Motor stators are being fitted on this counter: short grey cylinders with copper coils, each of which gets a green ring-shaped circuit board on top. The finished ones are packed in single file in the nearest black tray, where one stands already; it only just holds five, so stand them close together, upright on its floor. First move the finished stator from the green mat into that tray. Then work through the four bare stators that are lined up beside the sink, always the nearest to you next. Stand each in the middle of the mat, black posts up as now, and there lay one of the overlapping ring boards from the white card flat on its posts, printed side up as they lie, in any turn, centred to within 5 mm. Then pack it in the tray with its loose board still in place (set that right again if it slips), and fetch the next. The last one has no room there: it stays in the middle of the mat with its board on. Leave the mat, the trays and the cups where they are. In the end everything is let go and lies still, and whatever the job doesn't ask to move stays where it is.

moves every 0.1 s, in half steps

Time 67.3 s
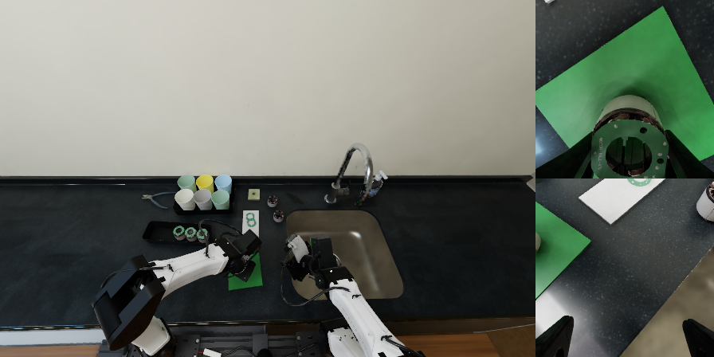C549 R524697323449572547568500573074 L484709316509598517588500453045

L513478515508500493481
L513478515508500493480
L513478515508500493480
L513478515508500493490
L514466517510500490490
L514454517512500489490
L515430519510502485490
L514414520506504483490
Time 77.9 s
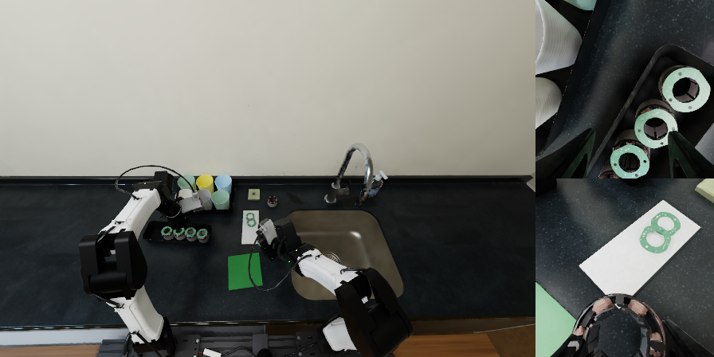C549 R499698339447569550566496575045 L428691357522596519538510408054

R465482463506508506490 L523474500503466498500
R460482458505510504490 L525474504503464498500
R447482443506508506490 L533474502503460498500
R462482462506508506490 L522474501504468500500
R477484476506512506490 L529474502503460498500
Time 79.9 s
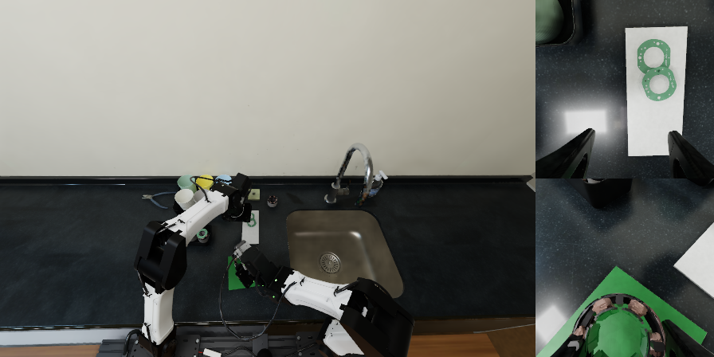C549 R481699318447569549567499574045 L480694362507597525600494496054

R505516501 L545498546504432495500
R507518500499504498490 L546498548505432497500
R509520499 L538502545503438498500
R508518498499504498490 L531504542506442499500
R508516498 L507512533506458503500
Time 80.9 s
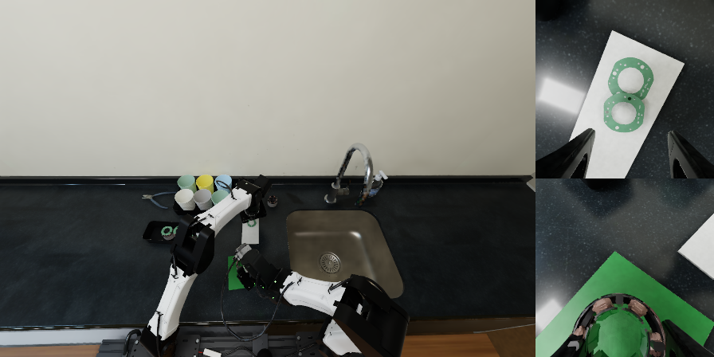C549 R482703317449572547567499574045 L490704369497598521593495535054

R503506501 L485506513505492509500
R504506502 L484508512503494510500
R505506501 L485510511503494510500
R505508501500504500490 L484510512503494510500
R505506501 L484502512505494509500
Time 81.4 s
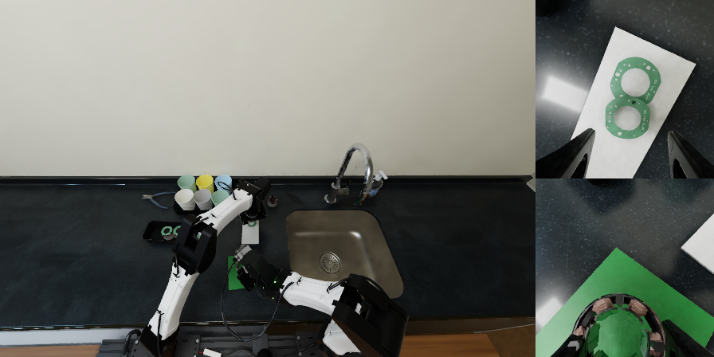C549 R482704317449572546567500574045 L489707368495598519593498536054

R504504502 L486496512507494508500
R503502505 L486494512507494508500
R505502504 L486494512507494508500
R504502502 L486494512507494508500
R502500503 L486494512507494508500
R502500503 L490494510506494506500
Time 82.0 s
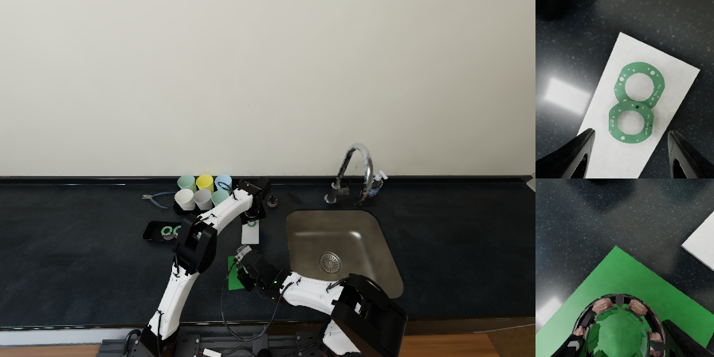C549 R482705316449572546567500574045 L488707369492598521593500537054

L493494508505496504500
L497494506
L500494504
L502494503
L502496503
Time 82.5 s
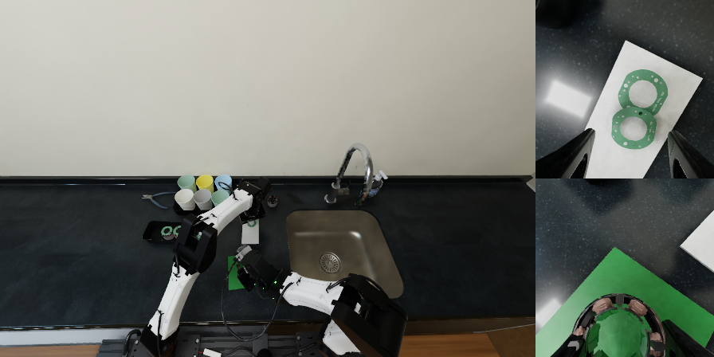C549 R483705317449572547568500574045 L487707370490597522592501538054

hold
hold
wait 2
R503508501 L503512494
R504514502 L508520491
R505514501 L507522489
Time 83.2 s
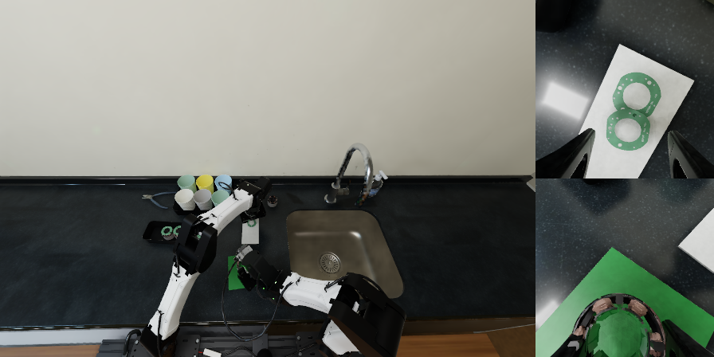C549 R483706317449572548568500573045 L488706371491597524592499538054

R504518500 L503530482
R500518500 L501534481
R500520500 L499534482
R503520498 L497530483
R501518497 L498532485497500502495
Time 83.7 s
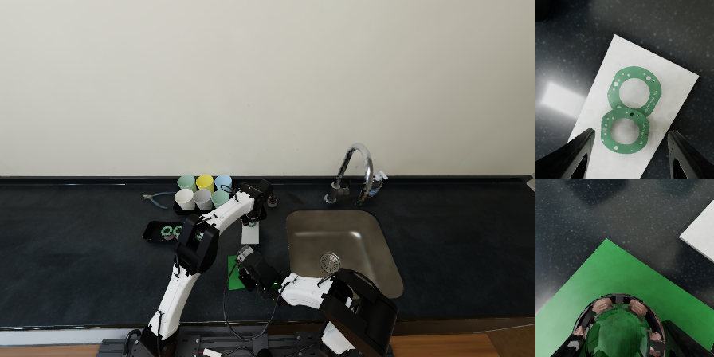C549 R484709318449572548569500572045 L489710370491597524592499538053

R498516497 L497532486497500502495
R500518496 L497532486
R500512496 L497528486
R500508496 L497524486
L497522486
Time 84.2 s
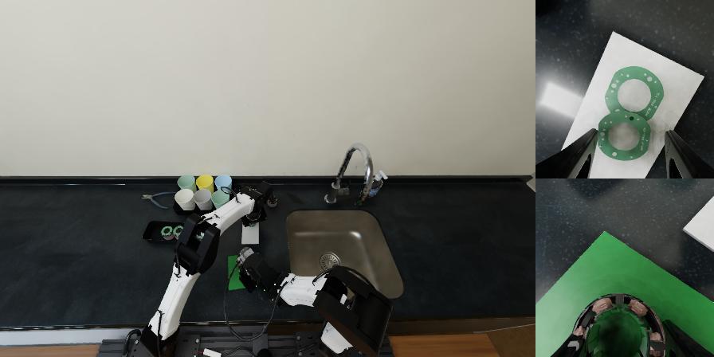C549 R484712318450572548569500572045 L489712370492597524592498538049

L497520486
L497520486
L496514489
L499506494
L498504497
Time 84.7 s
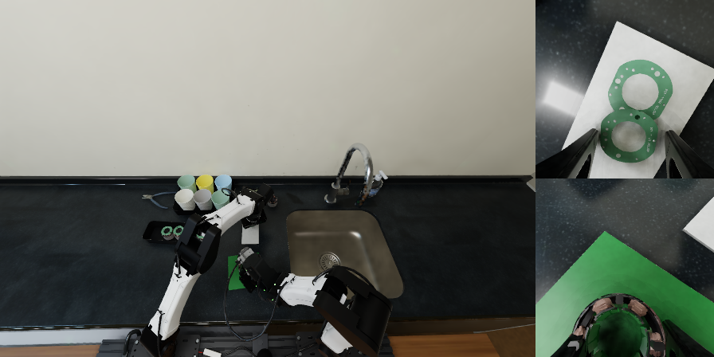C549 R484712318450572548569500572045 L489714368490597523592500538049

L498504497
L498504497
L498504497
L498504497
L498504497
L498504497
L498502497
L498504497
L498504497
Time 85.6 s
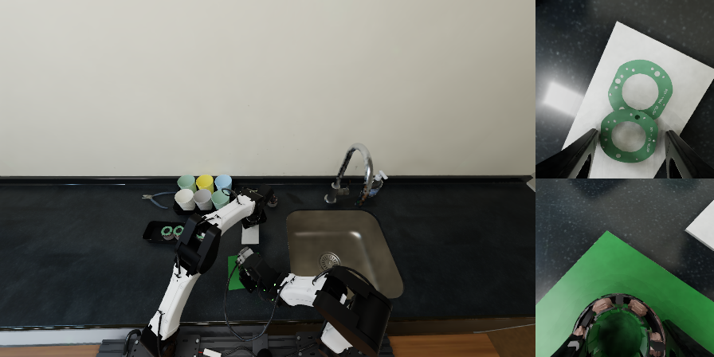C549 R484712317449572548568500573045 L489714368490597523592500538049

R500500500500500500531 L498502497497500499481
R500500500500500500531 L498504497497500499481
R502502499499500498520 L500504496496500498491
L501502497496500498493
L501502497496500498493
L501502497497500499493
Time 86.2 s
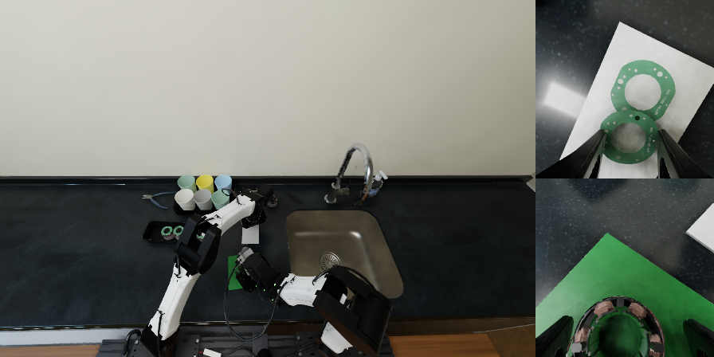C549 R483712318449571548568500573074 L489714368490597524592500538038

R494480506503500505500 L504484502501500497490
R485458511508500509500 L507466508506500494490
R489442502509500508500 L508466509506500494490
R494430490513500506500 L507468508506500494490
R521414484514500508500 L509442511511500491490
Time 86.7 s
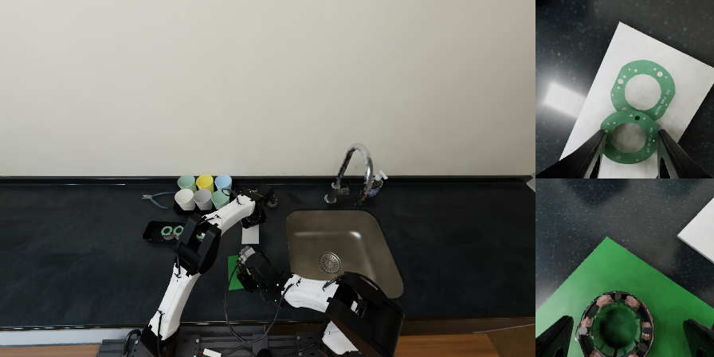C549 R485706316449571549568499573074 L489714368490597523592500538038

R547408478512500509500 L511416515514500488490
R569424488511500507500 L513404506511508487490
R577452502509498504500 L515394503513514486490
R578476508 L517392502513520486490
R572486509502492496500 L510392481512528489490
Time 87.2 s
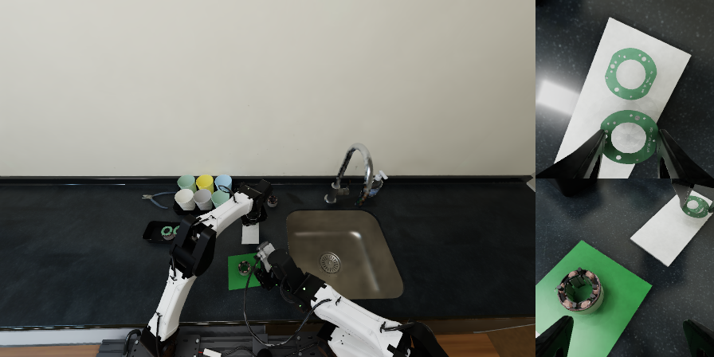C549 R499694317449566554571497570074 L491707367497597523594495535038

R568486514502490496500 L503398461512534493490
R565488516502488496500 L499402450513538495490
R561486518503486498500 L503414441514544497490
R558480520504484500500 L504426435515548498490
R546474520507484500500 L505438440513544499490
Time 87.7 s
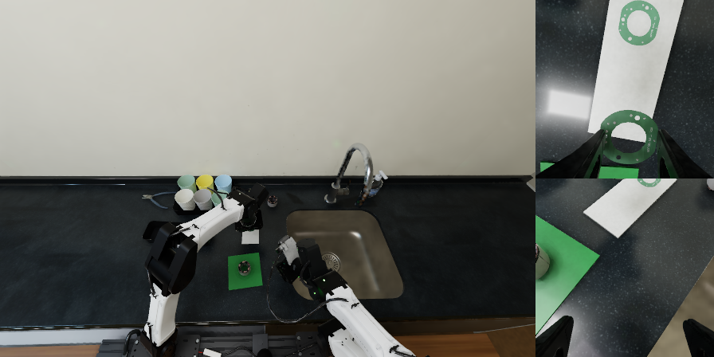C549 R519695322454571553573496568074 L489697353504597523599493513038

R526468517508482502500 L504444438513544499490
R514464520511482503500 L502444435514546497490
R507470517508486502500 L501446442514542497490
R500486507504488502500 L503446441514544497490
R495498503500492504500 L503452436514546497490
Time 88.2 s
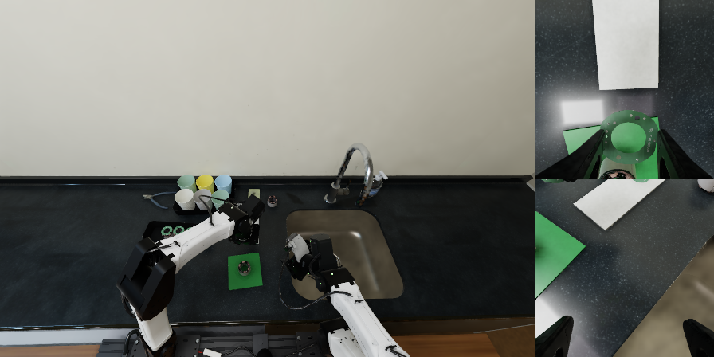C549 R525694323452571551570496572074 L487694338509597522599493488038

R492502502499494505500 L503458441512542497490
R493508500496496505500 L504460438514542497490
R495514496494496506500 L504462435513544495490
R496516493494496506500 L502466439511540496490
R494512494496496505500 L505468449511538496490
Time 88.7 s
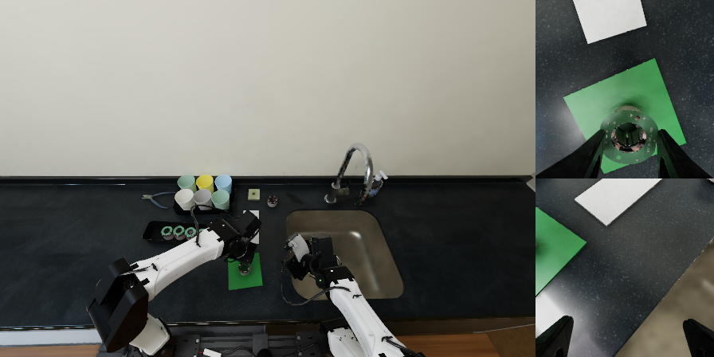C549 R525696323450572549569499572074 L486693323513597519594494467038

R493508492 L506474458511534496490
R494504494 L505476472510526497490
R495504496 L501486490511516498490
R495504496 L499492503510510501490
R495504496 L497496506509506504490
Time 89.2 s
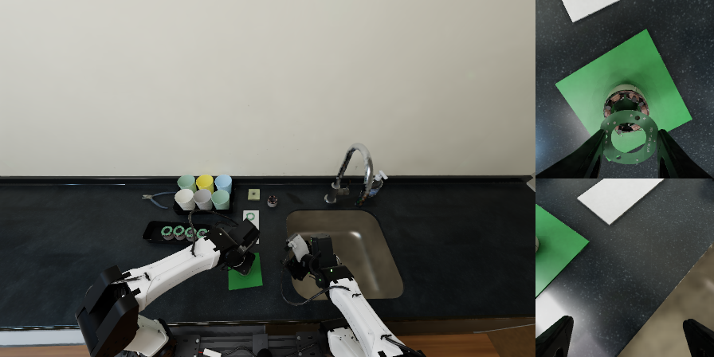C549 R524697323449572547568500573074 L485695316514598517589495455038

R495504496 L501492509511506503490
R498502497 L500496512509504504490
L497500511509504504490
L497502511507504505490
L496504509508504507490
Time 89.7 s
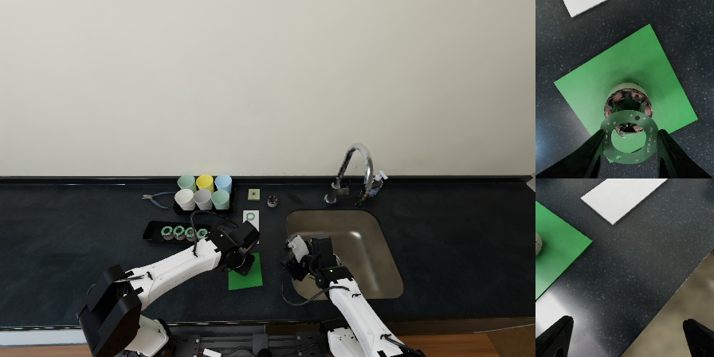C549 R524697323448572547568501573074 L484697316513598516589496455038

L497502511508504507490
L498498513507504505490
L501492513508504502490
L501488513510504501490
L503486512510504501490
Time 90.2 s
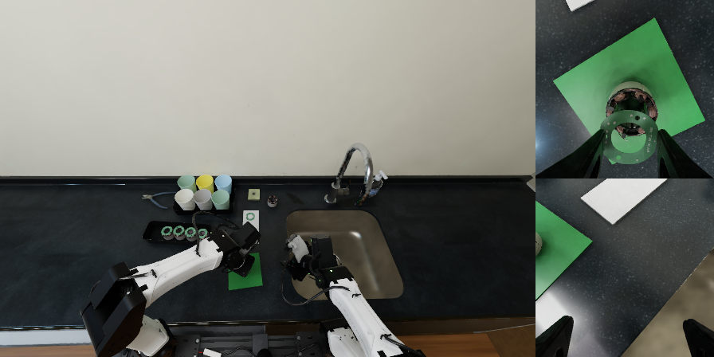C549 R524697323448572547568501573074 L484699316511598515589497455038

L503486512510504501490
L502484515510504501490
L503486512509504499490
L504486511509504499490
L504486507506502499490
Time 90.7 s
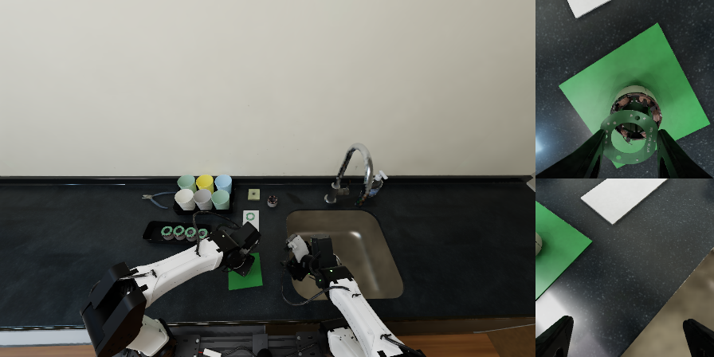C549 R524697323448572547568501573074 L483699317510598518589500454038

L505488504
L505488504
L505488504
L505490504
L504492502
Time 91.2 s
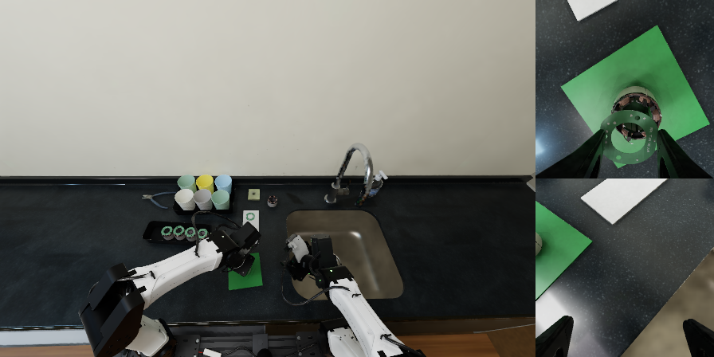C549 R524697323448572547568501573074 L483698317510598519588500453038

L504494502
L504494502
L504496502
hold
hold
